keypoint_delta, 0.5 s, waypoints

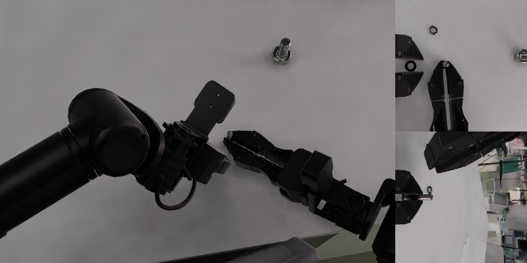R 67 1003 334, -78 29 55, 57 0 82, 9. L 27 960 292, 21 94 27, 79 0 -61, 18. Camera 1033, 0 94 33, 100 0 0

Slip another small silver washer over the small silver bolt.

R500500500505500508495500492 L511491518500497508510496501
